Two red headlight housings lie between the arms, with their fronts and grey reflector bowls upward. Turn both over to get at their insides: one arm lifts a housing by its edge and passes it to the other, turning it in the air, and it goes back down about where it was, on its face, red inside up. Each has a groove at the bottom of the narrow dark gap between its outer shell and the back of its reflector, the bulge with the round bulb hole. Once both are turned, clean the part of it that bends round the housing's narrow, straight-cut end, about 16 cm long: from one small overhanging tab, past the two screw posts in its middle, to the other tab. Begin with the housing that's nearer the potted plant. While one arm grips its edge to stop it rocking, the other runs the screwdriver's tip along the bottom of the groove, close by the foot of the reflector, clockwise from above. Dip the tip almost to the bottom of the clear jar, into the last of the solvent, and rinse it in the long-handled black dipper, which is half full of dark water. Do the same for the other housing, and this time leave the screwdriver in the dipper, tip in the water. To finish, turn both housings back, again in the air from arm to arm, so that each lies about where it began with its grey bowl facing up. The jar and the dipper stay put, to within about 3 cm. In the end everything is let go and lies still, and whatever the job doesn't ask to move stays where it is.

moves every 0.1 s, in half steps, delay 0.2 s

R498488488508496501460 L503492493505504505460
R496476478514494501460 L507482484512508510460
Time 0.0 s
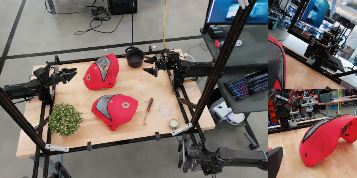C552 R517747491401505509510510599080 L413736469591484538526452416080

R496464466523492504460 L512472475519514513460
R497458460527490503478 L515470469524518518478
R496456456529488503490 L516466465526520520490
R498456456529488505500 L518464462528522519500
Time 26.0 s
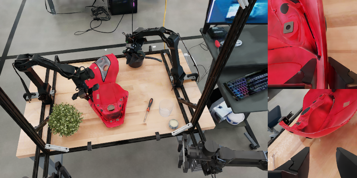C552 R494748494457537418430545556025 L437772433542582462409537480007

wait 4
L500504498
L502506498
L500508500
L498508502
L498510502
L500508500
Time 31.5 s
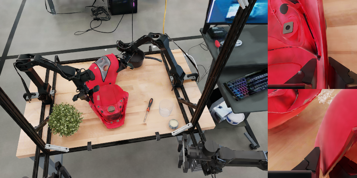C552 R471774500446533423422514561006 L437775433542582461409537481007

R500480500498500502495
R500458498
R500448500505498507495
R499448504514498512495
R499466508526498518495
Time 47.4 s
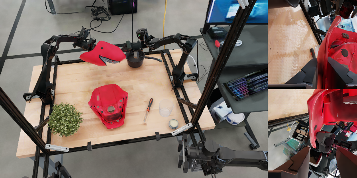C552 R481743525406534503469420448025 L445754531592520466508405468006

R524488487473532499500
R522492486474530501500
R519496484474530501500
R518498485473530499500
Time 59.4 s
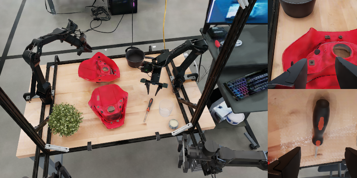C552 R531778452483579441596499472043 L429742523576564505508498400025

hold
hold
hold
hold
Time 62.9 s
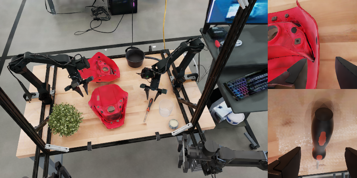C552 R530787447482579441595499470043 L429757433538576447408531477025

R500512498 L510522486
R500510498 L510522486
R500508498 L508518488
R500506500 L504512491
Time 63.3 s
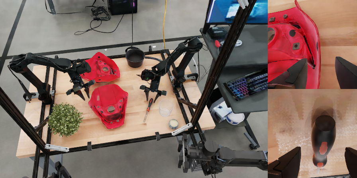C552 R530790446481579441595499469043 L431761430539576448408531477025

R500506500 L504510491
R500506498 L507512493
R500506498 L506514491
R502506500 L507512493
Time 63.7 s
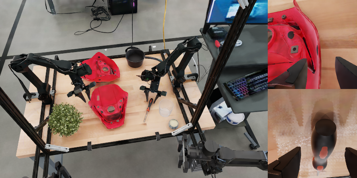C552 R530791446481578441595499469043 L433763428539576448408531477025

R500504500 L507510493
R500504500 L505510495
L503510495
R500504500 L503510495
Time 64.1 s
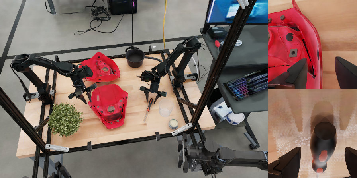C552 R530792446481578441595499469043 L434765427539576448408531477025

L505508495
R500504498 L503508495
L503508495
L503506495
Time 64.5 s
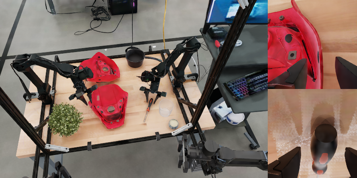C552 R530792446481578441595499469043 L435767426539576448408531477025

R500504500 L505508495
R500504500 L506508497
R500504500 L503508495
L503508495
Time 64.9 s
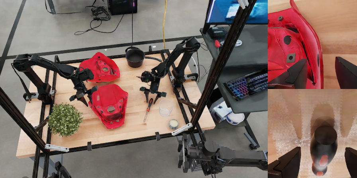C552 R530793445481578441595499469043 L435768425539576448408531477025

R500502500 L504508497
L502504498
hold
hold
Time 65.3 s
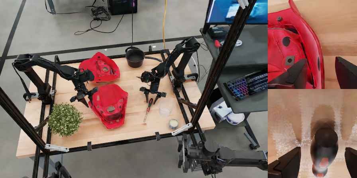C552 R530793445481579441595499469043 L436770424539576448408531477025

hold
hold
R500500500500500500460 L500500502502498500474
R500502500502500498460 L500500500502500500474
R500500500500500500469 L500500500500500500486
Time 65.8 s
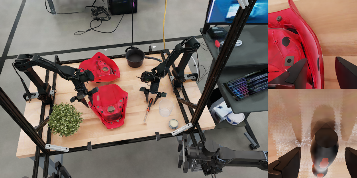C552 R530793445481579441595499469031 L436770424539576449408531476014

R500500500500500500478 L502500500500500498495
R500502500500500500478 L502498500500500498495
R500500500500500500478 L500500500500500500495
hold
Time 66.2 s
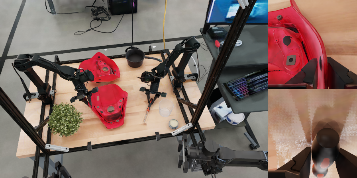C552 R530793445481579441595499469023 L436770424539577449408531476006

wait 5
R491488504
R479474506
R457460512
R444456516501498504490
R445454508508484509490
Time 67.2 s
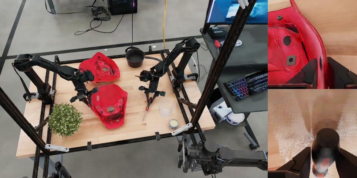C552 R526790447482579441595499468023 L436770424539577449408531476006

R455456496515472514490
R469460485517468515490
R476464482517468515490
R482466479517468515490
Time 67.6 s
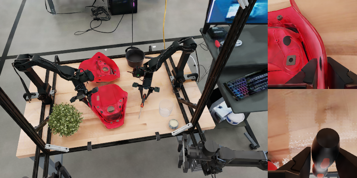C552 R517781447484582445598508484023 L436770424539577449408531476006

R484468479517466515490
R484468481517466515490
R486468480517466515490
R484466479517468515490
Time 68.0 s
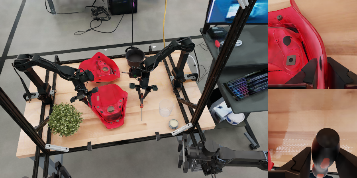C552 R514776442489587452598517508023 L436770424539577449408531476006

R484468479519468515490
R482468481519468515490
R482466481519468515490
R482466481519468515490
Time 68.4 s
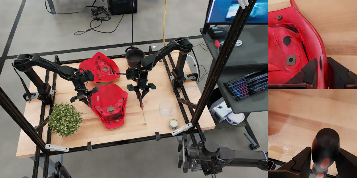C552 R511770438491591461591524533023 L436770424539577449408531476006

R481466483519468515490
R481468483519466515490
R479468484519468515490
R478468482517468515490
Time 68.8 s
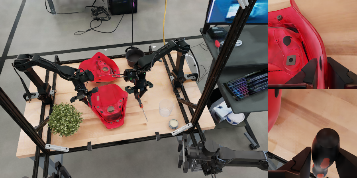C552 R508764435490595470579526556023 L436770424539577449408531476006

R478468482517468515490
R477468484519468515490
R477468486519468515490
R477468486517466517490
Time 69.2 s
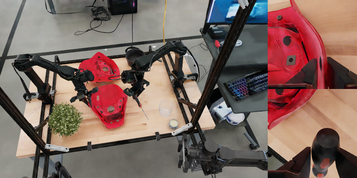C552 R504758431487597479561524575023 L436770424539577449408531476006

R477470484517466515490
R477470484517468515490
R477470484517468515490
R475470486517468517490
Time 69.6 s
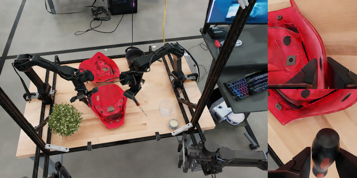C552 R499753428481597487539520590023 L436770424539577449408531476006

R475472486519466515490
R477472484519468515490
R479470484517468515490
R477470486517468515490
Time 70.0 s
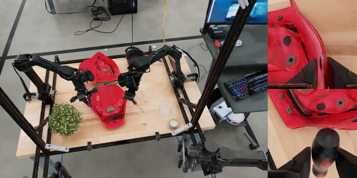C552 R495748426474596494515510598023 L436770424539577449408531476006

R477470486519468515490
R479470486519468515490
R481472485519468515490
R484476489516474511490
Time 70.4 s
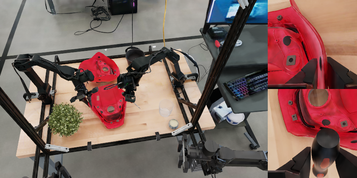C552 R491743423466594499492498600023 L436770424539577449408531476006

R486480490514478510490
R493488493507488505490
R496494499
hold
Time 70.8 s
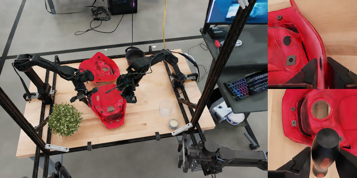C552 R488740421460592502476488596023 L436770424539577449408531476006

hold
hold
hold
hold
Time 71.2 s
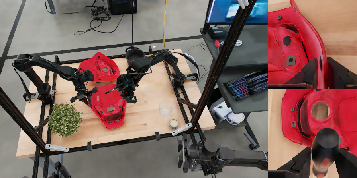C552 R488740421460592502477488596023 L436770424539577449408531476006

hold
R499488486497492507490
R497472470494484513490
R496460456493476518490
R495452452491474520490
R493452452488472523490
R494454456488472525490
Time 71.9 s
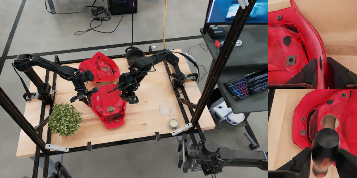C552 R487733414451587491464490593023 L436770424539577449408531476006

R490468457494470523490
R484480458498470523490
R478508459510470512490
R475532462521472506490
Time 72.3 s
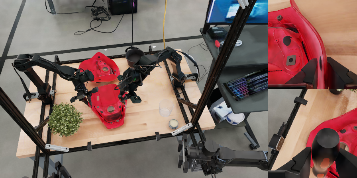C552 R485727405442577475448488584023 L436770424539577449408531476006

R475554474523478502490
R477566486520484498490
R487572504512492498490
R495566515506498499490
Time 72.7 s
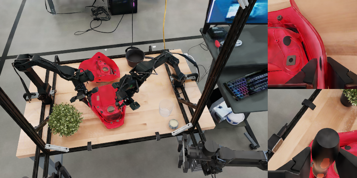C552 R480736400445580476435477572023 L436770424539577449408531476006

R500544512
R502532512
R504530511
R502532512
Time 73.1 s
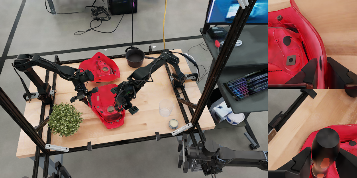C552 R480746402445581477434476571023 L436770424539576449408531476006

R502526510
R499514506
R501514506
R501514506
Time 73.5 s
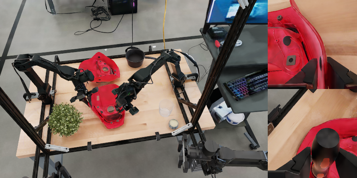C552 R480751404445581477434476571023 L436770424539576449408531476006

R501512504
R501510504
R503508504
R503510504
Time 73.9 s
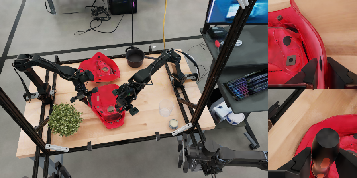C552 R480754405445581477434476571023 L436770424539576449408531476006

R501510504
R500508502
hold
hold
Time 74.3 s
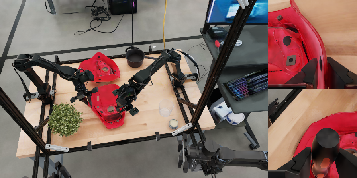C552 R480755406445581477434476571023 L436770424539576449408531476006

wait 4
R500502502
R500504502
R500506502
R500506502
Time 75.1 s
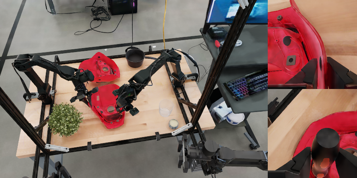C552 R481756406445581477434476571023 L436770424539576449408531476006

R501508504
R501508504
R500508502
R500500500
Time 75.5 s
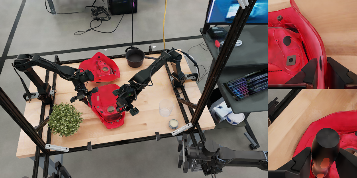C552 R481756406445580477434475571023 L436770424539576449408531476006

hold
hold
hold
hold
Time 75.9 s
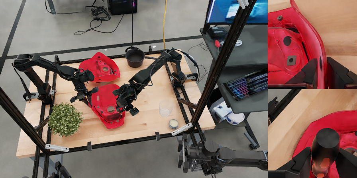C552 R481756406445580477434476571023 L436770424539576449408532476006

R502498500
R504496499500500502490
R502496502496498503490
R501496504490498502490
R499494506484496501490
R499492506480496502490
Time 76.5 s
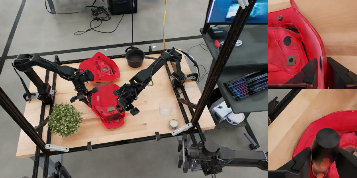C552 R481756407445579475434476571023 L436770424539576449408532476006

R497494509476496500490
R496496509474496501490
R490498510476498502490
R489500506476498502490
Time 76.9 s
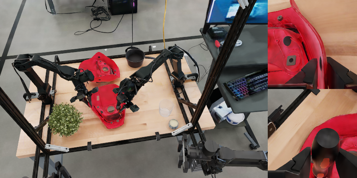C552 R480755409445574461432488573023 L436770424539576449408532476006

R481500506480498502490
R476502504484498503490
R471500499488500502490
R469504498492500501490
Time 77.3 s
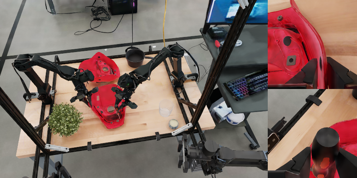C552 R477755410445567451432497573023 L436770424539576449408532476006

R464498492
R464498492
R477498494
R481496495
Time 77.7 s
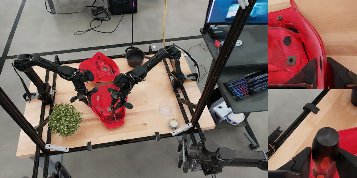C552 R470756408444565448432500573023 L436770424539576449408532476006

R481498493
R481498493502500498490
R489498494
R491498496502500500490
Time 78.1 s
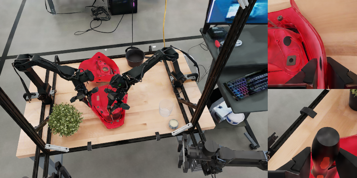C552 R466756407445565449432500573023 L436770424539576449408532476006

R491498496
R489498496500502502490
R491498497501502504490
R491498496
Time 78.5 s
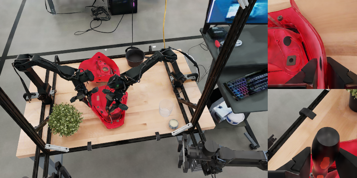C552 R465756406445566449432500573023 L436770424539576449408532476006

R491496494503500504490
R493496495
hold
hold
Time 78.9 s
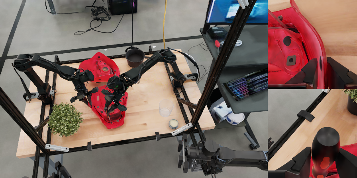C552 R463755405443566450432497573023 L436770424539576449408532476006

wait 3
R500500500
R500504500
R502508500
R500508502
R500508500
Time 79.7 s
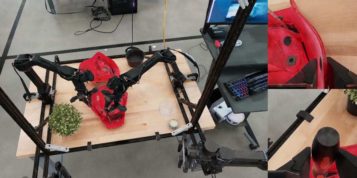C552 R463756405443565450432497573023 L436770424539576449408532476006

R500508500
R500510502
R500500500
R500500500
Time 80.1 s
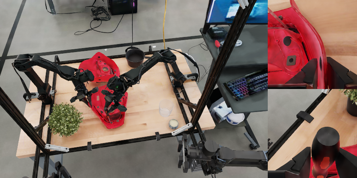C552 R463756405443565450432497573023 L436770424539576449408532476006

hold
hold
hold
R505498503497500505490
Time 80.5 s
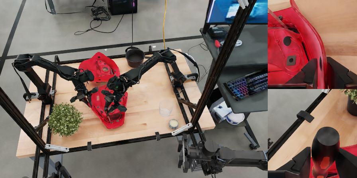C552 R463756405443565450432497573023 L436770424539576449408532476006

R509496506493498505490
R502496502495500505490
R493498495501500504490
R490494492
R491496494503500504490
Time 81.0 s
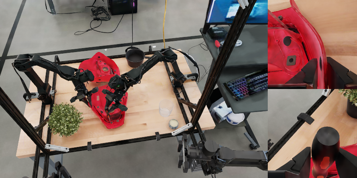C552 R463756405441562448432497573023 L436770424539576449408532476006

R489496494505502505490
R490498492507502507490
R492498489510500508490
R494496491510500510490
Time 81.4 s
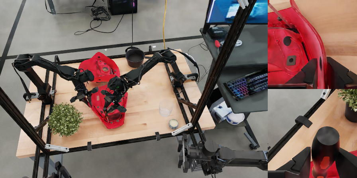C552 R462755403439562450432492573023 L436770424539576449408532476006

R495496493512502510490
R495498493512502510490
R497500492514502512490
R499500494514502512490
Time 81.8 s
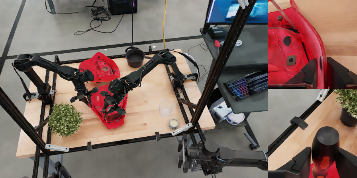C552 R461755401435561455433482572023 L436770424539576449408532476006

R501502496514502512490
R503504495514502512490
R502502498512502510490
R498502502510502508490
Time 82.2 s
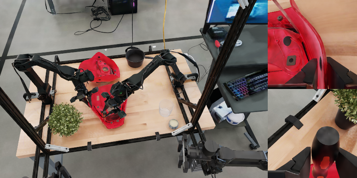C552 R461756400430560462435469570023 L436770424539576449408532476006

R498500502505500505490
hold
hold
hold
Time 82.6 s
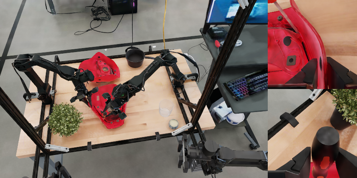C552 R461756400427559464437463568023 L436770424539576449408532476006

R503478495
R508458488
R517430481
R522416478
